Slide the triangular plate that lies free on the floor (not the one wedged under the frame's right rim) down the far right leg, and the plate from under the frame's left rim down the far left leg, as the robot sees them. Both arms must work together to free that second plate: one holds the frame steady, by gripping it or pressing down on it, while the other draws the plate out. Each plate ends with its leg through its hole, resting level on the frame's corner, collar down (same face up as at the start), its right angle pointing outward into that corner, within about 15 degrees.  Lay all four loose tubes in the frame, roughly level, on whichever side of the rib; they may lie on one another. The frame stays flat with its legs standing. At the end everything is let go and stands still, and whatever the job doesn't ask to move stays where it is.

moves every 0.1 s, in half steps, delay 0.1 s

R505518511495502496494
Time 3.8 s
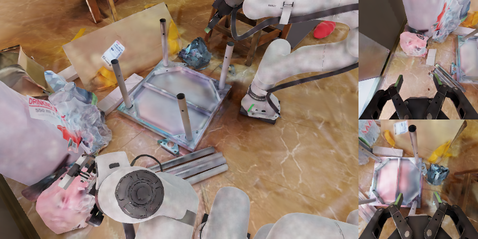C558 R535662489457588519543501590086e664617413 L445658286455587521540499592085e589617241

R510536522492504491494
R519560535487506487478
R525574548485508481483
R532582558484508480484
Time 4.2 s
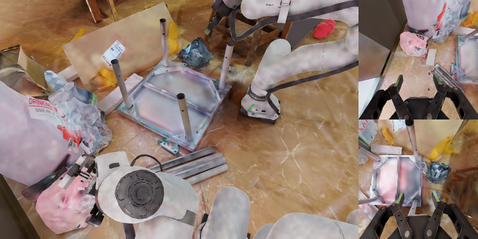C558 R536667491460590516544504589073e662614415 L445658286455587521540499592085e589617241

R525560548489504483500
R527560547492506484486
R530558547492506484486
R535566551490508482486
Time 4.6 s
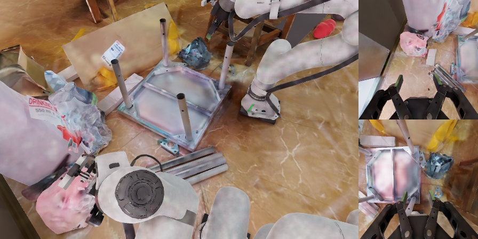C558 R540678496469594509548507587057e656608418 L445658286455587521540499592085e589617241

R529554546493506486500
R531558546493506483486
R534562547493508483486
R541570550494508480487
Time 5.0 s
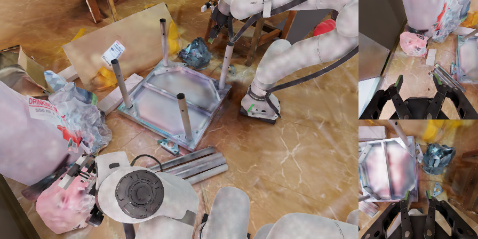C558 R545688500476597504552509585042e650603421 L445658286455587521540499592085e589617241

R535556544494508485500
R538560542496508483500
R541562540496508483500
R548570542495508482500
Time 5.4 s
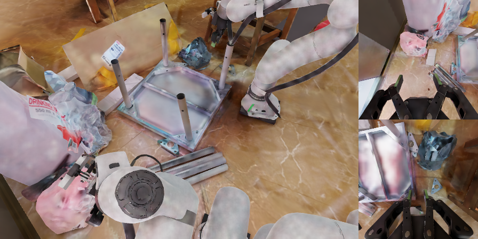C558 R550698504485599501556508582035e643598425 L445658286455587521540499592085e589617241

R539556536495506486500
R542562534494506485500
R549566532494506485500
R554572533496508483500
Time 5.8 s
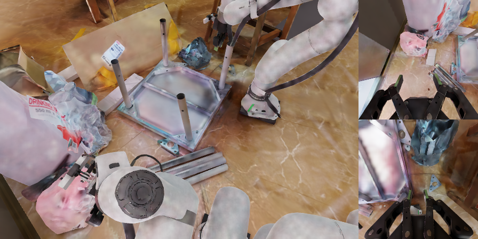C558 R556708507493600497560507579035e636595429 L445658286455587521540499592085e589617241

R545558530497506485500
R550562527497504485500
R552566523495504486500
R560572524495506486500
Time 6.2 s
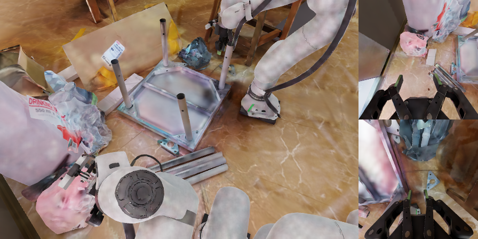C558 R563717509500600493564505577035e629592434 L445658286455587521540499592085e589617241

R551560521497504488500
R553566517497504488500
R553570515497504488500
R559578516497504488500
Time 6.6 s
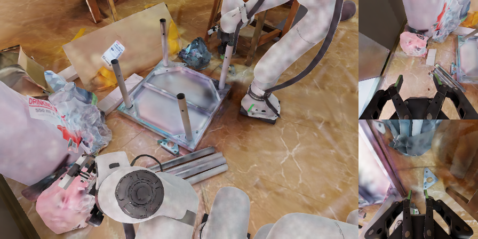C558 R570727511506599489567504574035e621590440 L445658286455587521540499592085e589617241

R551564514498502489500
R542568512499502491500
R534566511500500493500
R529564511
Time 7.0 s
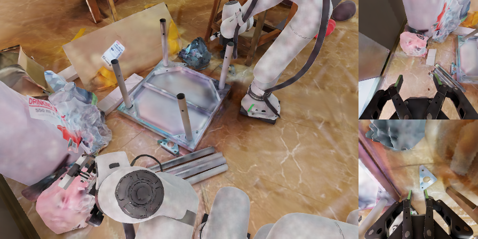C558 R576737512511598487569502572035e613590448 L445658286455587521540499592085e589617241

R527560508499500496500
R523552506
R515534504
R507526503
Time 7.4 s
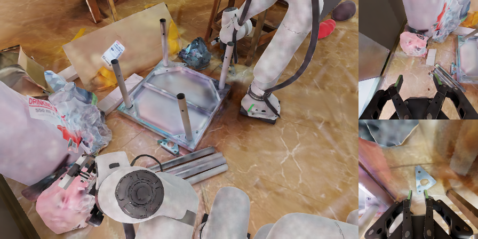C558 R580745513515598487569499572035e606591454 L445658286455587521540499592085e589617241

R502522503
R501520504
R499520503
R499522503
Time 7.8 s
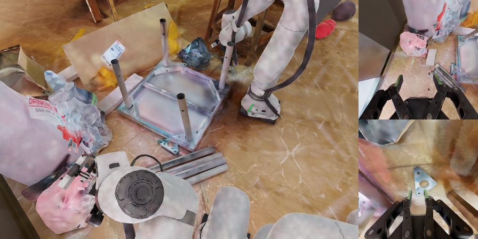C558 R581748513515598487569499572035e602592457 L445658286455587521540499592085e589617241

R499522503
R499520503
R498514501
R497508502
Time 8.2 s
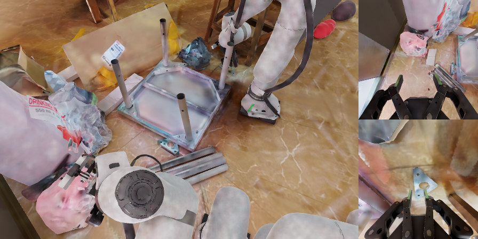C558 R581751513515598486569499572035e600593459 L445658286455587521540499592085e589617241

R494504502
R492502503
R492500503
R492500503
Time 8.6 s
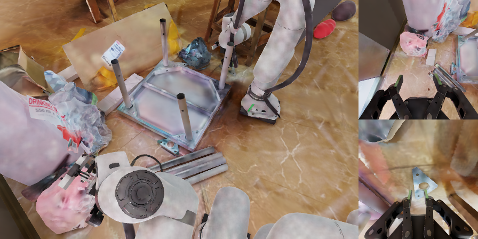C558 R581752513515598486569499572035e599593460 L445658286455587521540499592085e589617241

R494500502
hold
hold
hold
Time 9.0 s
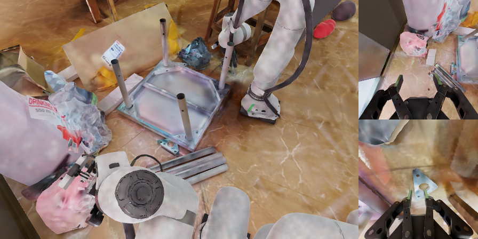C558 R581752513514598487569500572035e599593460 L445658286455587521540499592085e589617241

hold
R499506496
R499512496
R501514494
R503518493
R502520492
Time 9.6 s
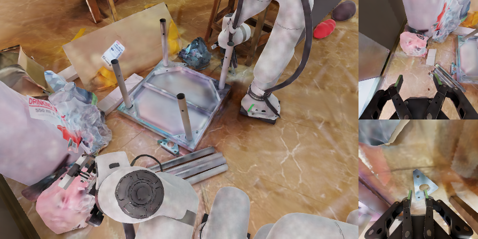C558 R581753513513598487570500572035e597593461 L445658286455587521540499592085e589617241

R502516492
R502514492
R500512493499500498500
R500510493
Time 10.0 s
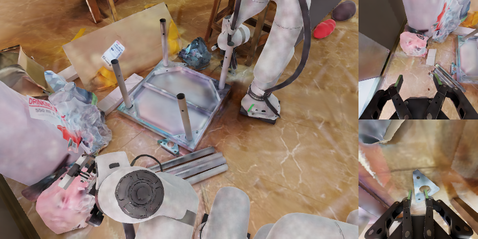C558 R581755513514598487569500572035e595594462 L445658286455587521540499592085e589617241

R499510496
R499510496
R499510498
R499510498
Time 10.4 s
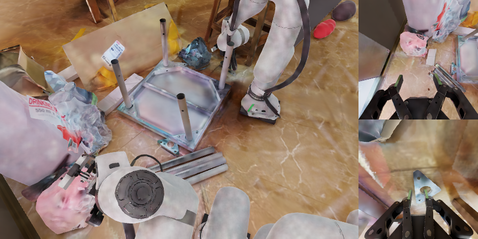C558 R581756512514598486570500572035e594595463 L445658286455587521540499592085e589617241

R499508498
R500508500
R500508500
R500508500
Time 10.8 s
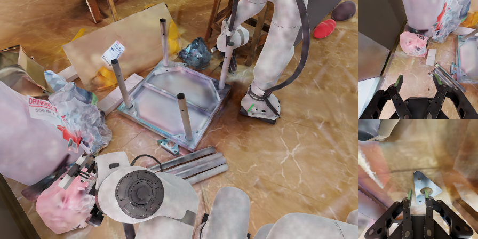C558 R581758512514598486570500572035e592595464 L445658286455587521540499592085e589617241

R500508500
R501510502
R500500500
hold
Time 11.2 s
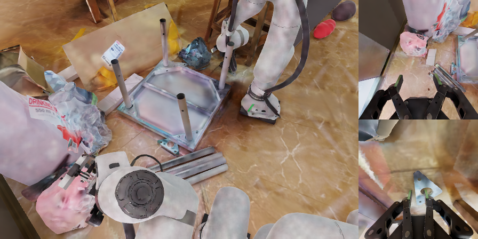C558 R581758512514598486570500572035e592595464 L445658286455587521540499592085e589617241

hold
hold
R500500500500500500465
R500500500500500500465
R500500500500500500466
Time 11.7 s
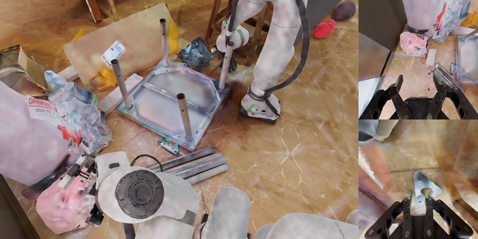C558 R581758512514598486570500571028e592595464 L445658286455587521540499592085e589617241

R505498494499500498480
R505498494499500498481
R505498494499500498481
R505498494
R505498494
R505498494
R505498494
R505498494
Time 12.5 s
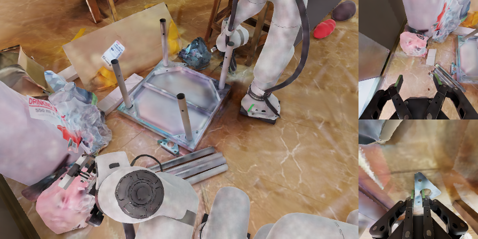C558 R580758513514598487570500572019e592595464 L445658286455587521540499592085e589617241

R504498495
R504498495
R504498495
R504496495
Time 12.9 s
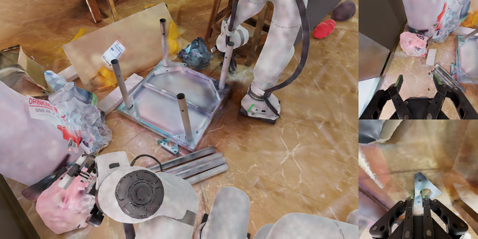C558 R580758513514598487569500572019e592595464 L445658286455587521540499592085e589617241

R504496495
R504496495
R502498496
R502498496
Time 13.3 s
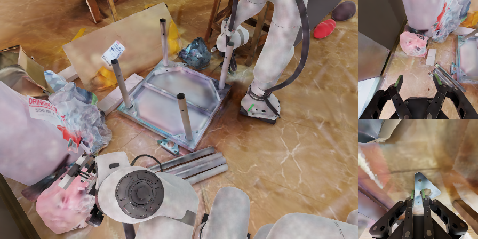C558 R581758512514598487569500572019e593595464 L445658286455587521540499592085e589617241

R502476496
R501456497
R489412502501498504490
R472374509501494509490
R445346515503488515490
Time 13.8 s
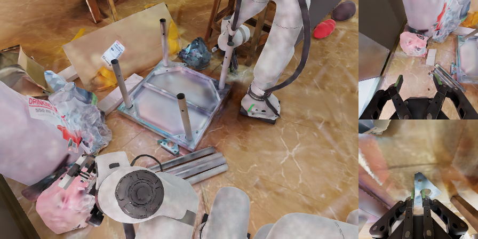C558 R583754511518597485569499573019e597594461 L445658286455587521540499592085e589617241

R425332524506482520490
R437372521507484517490
R419390523507476517490
R403404525507466517490
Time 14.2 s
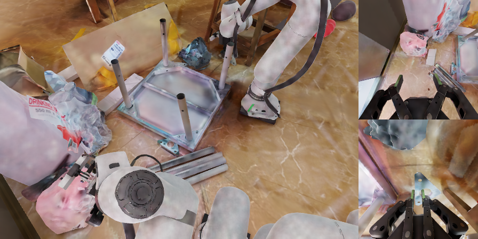C558 R575734513512598487564502577019e613590448 L445658286455587521540499592085e589617241

R389420522507460514490
R383430516509460513490
R382442508509464513490
R410456503505474511490
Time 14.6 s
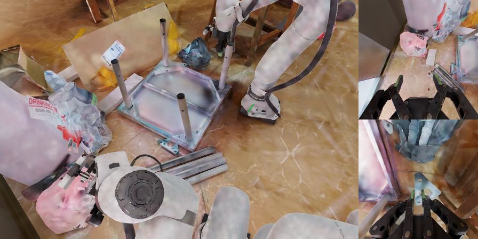C558 R563724515509599493549501587019e618590444 L445658286455587521540499592085e589617241

R410464496508476509490
R406472489510474508490
R391474482513472508490
R407478488512478507490
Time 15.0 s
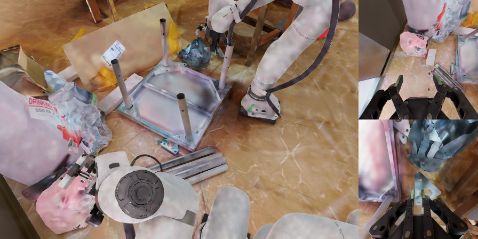C558 R552721513509600498538498592019e616590444 L445658286455587521540499592085e589617241

R406486486513480505490
R405494485517480503490
R396502481520478501490
R411504486517482500490
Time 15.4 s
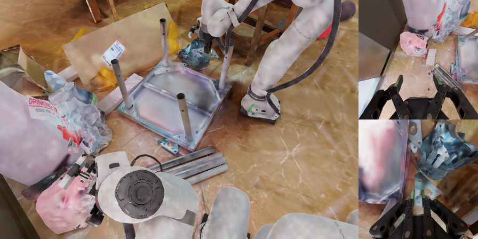C558 R541720509508600505528493596019e614590443 L445658286455587521540499592085e589617241

R409510480516482499490
R407512476515480497490
R398514468516476499490
R411510476512480499490
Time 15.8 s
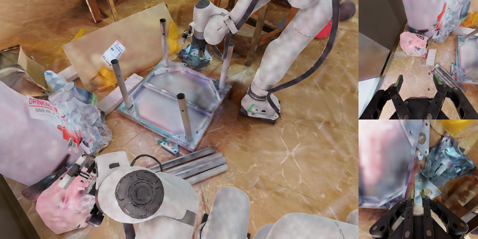C558 R532721503509599514518485597019e609590444 L445658286455587521540499592085e589617241

R410512467509478499490
R409510462508476497490
R401512454508472497490
R414510462506476498490
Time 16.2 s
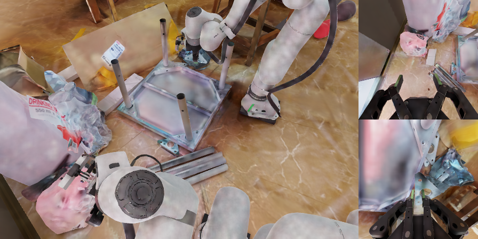C558 R523723497510598519507480598019e603590444 L445658286455587521540499592085e589617241

R415510456505474497490
R416512451504472495490
R409512441504468495490
R425508454502476496490
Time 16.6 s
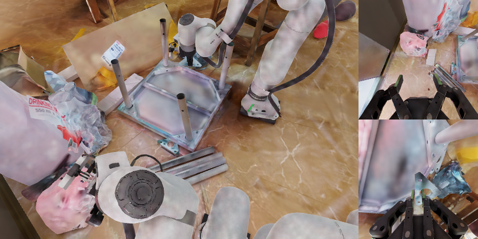C558 R514725489510597523493478597019e598591444 L445658286455587521540499592085e589617241

R426508448501474494490
R427508446500470493490
R424508438499466491490
R420508429496462491490
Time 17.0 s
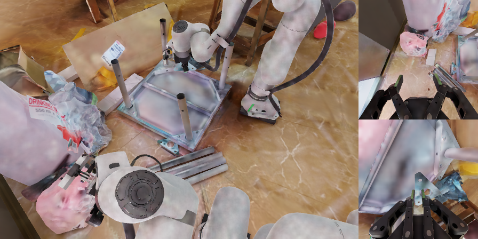C558 R507726481509596525481477595019e592591444 L445658286455587521540499592085e589617241

R417510424495460489490
R421510426493462490490
R420512421493460490490
R421512416490460490490
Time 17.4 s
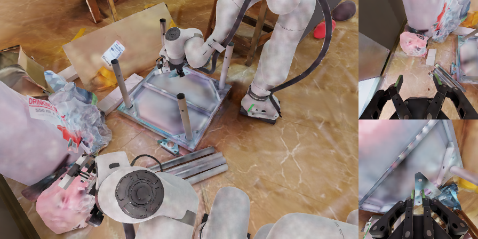C558 R498727471509596526463479590019e587593443 L445658286455587521540499592085e589617241

R429512420490462490490
R428512416488462489490
R429512410486462490490
R433512415486466490490
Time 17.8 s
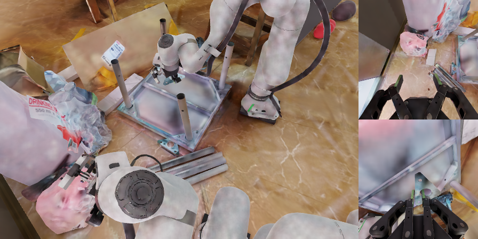C558 R491728461508596527446482582019e581595442 L445658286455587521540499592085e589617241

R433516408486464490490
R430518405485462488490
R435518408483466490490
R434524407483466490490
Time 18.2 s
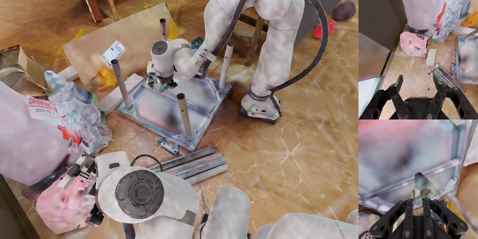C558 R484730451508596526431487571019e575597441 L445658286455587521540499592085e589617241

R433530405483464490490
R437532407484466491490
R440546408484466491490
R441558409484468491490
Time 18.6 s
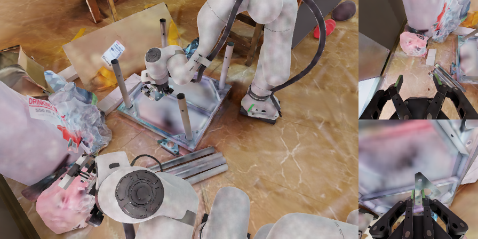C558 R477733441507597524420492559019e569600440 L445658286455587521540499592085e589617241

R442564414486468490490
R450554433487476492490
R454556447489482495490
R461554461491486497490
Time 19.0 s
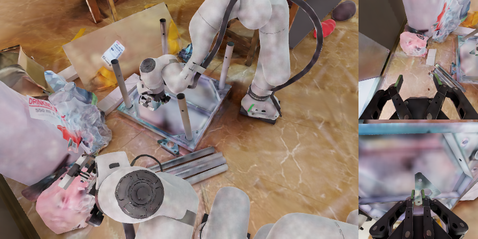C558 R473741432509597521413497548019e561605439 L445658286455587521540499592085e589617241

R466550468492488498490
R467546469491490501490
R469534473492492503490
R470530474493492504490
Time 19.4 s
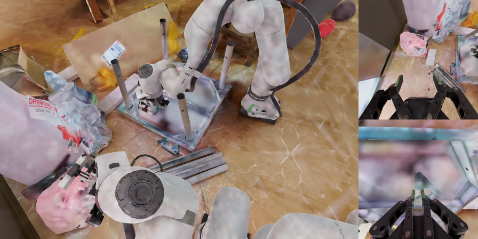C558 R472747430511597520411500546019e556609439 L445658286455587521540499592085e589617241

R473526477495492503490
R473526477495494503490
R474522479495494503490
R474522479495496503490
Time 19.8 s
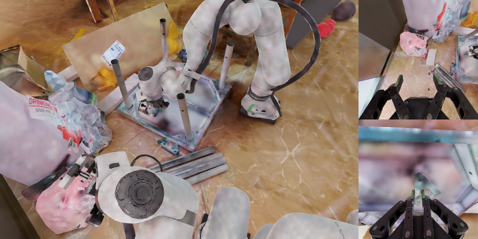C558 R472750429510597520410501544019e554611439 L445658286455587521540499592085e589617241

R473524482495496503490
R473526482495496503490
R473524482496496505490
R473520482496496505490
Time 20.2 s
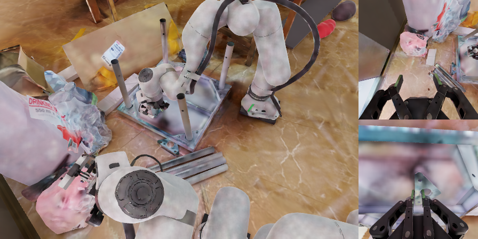C558 R472752429511597520410501544019e553612439 L445658286455587521540499592085e589617241

R475514481496498505490
R475510481495498503490
R475508481496498505490
R475508481495498503490
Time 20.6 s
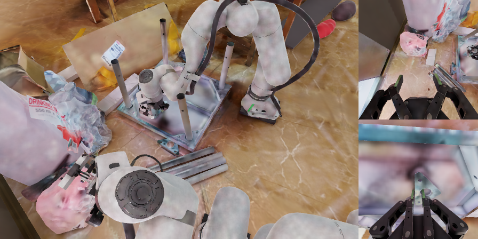C558 R471754429510597520410501543019e552613439 L445658286455587521540499592085e589617241

R480508485
R486508490
R493506493
R498502497
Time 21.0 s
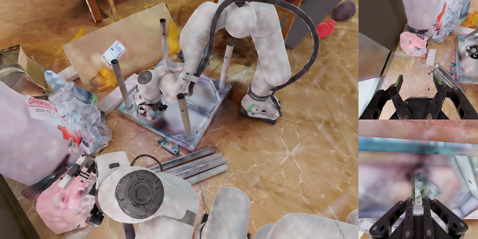C558 R468754427509598519410500543019e551614439 L445658286455587521540499592085e589617241

hold
R503496501
R504496499
R504496499
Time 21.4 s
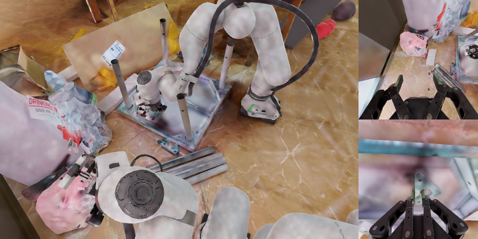C558 R468755427508598519409500542019e550615439 L445658286455587521540499592085e589617241

R504496499
R504496499
R504496499
R503496501
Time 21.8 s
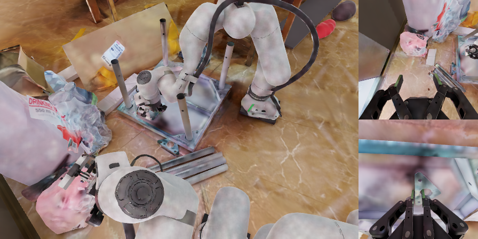C558 R468755426509598518409500542019e550615439 L445658286455587521540499592085e589617241

R503496501
R503496501
R504496502
R504496502
R504496502
R504496502
R506498501
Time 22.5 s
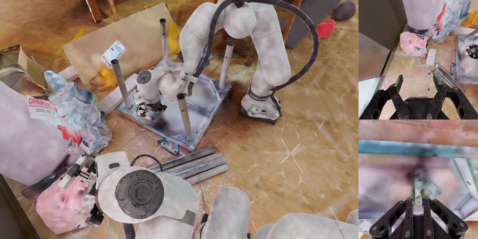C558 R468755426509598518409500542019e550615439 L445658286455587521540499592085e589617241

R506500501
R506500501
R506502501500500500515
R506502501500500500515
